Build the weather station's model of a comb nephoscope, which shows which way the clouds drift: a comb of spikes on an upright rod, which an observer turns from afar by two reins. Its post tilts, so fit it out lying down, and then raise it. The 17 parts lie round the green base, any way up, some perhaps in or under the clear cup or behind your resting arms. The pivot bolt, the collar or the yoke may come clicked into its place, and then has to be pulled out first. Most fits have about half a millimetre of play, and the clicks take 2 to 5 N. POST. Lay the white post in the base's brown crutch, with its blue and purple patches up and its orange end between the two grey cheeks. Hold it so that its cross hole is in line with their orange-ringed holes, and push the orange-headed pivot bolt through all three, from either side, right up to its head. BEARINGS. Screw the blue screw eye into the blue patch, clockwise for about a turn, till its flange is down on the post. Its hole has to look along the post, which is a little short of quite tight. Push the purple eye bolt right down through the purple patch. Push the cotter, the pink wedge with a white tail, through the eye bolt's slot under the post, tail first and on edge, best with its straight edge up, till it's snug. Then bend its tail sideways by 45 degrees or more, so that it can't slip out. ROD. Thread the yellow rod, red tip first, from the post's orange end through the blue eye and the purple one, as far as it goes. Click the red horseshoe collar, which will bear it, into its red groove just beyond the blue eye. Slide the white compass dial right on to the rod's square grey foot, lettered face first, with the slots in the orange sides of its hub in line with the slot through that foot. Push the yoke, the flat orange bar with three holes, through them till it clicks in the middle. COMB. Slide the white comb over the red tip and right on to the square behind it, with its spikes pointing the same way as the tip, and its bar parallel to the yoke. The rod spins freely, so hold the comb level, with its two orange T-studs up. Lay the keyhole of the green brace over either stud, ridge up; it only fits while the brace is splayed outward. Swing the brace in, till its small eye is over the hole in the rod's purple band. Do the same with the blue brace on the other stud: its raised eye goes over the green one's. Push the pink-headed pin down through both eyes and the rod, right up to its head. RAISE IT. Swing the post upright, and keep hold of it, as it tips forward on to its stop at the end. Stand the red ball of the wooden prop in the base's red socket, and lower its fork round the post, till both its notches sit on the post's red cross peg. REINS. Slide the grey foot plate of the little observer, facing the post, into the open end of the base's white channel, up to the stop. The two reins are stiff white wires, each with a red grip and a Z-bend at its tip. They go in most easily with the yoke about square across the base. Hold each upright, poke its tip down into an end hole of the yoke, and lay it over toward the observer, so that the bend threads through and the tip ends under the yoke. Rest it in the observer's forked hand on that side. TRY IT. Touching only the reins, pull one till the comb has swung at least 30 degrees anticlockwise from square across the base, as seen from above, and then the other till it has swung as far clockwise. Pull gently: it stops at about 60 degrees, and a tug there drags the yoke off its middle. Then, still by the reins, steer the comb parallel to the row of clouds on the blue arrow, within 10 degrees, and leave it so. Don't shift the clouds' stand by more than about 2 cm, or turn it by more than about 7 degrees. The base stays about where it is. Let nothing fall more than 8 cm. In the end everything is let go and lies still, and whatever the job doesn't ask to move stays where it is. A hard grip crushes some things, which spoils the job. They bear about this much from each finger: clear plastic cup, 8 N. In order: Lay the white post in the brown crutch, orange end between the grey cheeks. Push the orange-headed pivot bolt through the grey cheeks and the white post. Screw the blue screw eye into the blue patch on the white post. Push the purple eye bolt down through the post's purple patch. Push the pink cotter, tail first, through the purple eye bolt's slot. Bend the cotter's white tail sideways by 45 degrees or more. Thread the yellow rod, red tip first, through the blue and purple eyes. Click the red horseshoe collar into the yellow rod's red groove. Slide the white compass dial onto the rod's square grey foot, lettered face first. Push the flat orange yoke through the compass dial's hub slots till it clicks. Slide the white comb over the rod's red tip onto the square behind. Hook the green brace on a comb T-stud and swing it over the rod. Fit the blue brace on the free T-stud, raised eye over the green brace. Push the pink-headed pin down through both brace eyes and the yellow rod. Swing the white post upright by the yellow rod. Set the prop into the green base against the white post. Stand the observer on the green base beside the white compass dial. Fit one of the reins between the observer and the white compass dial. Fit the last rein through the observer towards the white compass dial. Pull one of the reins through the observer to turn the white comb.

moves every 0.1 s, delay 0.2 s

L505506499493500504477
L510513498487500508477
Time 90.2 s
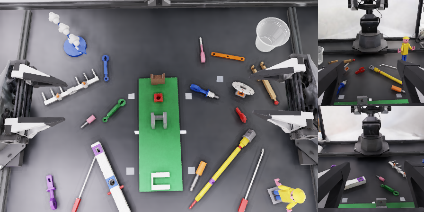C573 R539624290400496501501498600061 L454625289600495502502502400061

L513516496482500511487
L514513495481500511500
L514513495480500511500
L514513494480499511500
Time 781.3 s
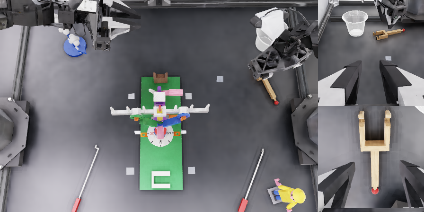C573 R575689328502600501593497537049 L485650346598519502502500400021

R498499502
hold
hold
hold
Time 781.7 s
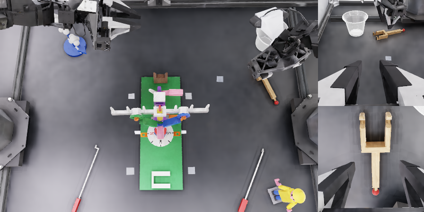C573 R575689328502600502593498537049 L485650346598519502502500400021

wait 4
R500510500
R499520500
R501525499500499499500
R503526497
R504521496
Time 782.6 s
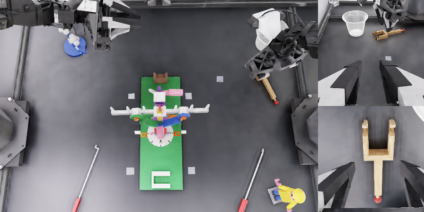C573 R574692329501600502593498537049 L485650346598519502502500400021

R504517496
R505512496
R504509496
R504506495
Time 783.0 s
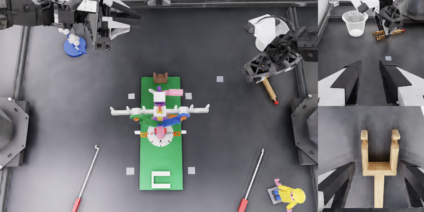C573 R573699330501600503593498537049 L485650346598519502502500400021

R505504495
R505503495
R505503495
R505503494499501499460
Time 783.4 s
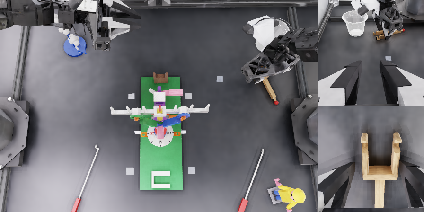C573 R573700330501600503593498538049 L485650346598519502502500400021

R505502495500501499460
R504502496500500499463
R502501497500499499464
R502501497499499499464
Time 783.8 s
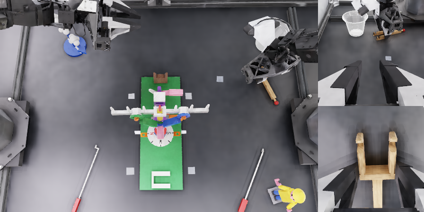C573 R574700329501600503593498536036 L485650346598519502502500400021

R502494498
R502487497
R500479500
R497474502
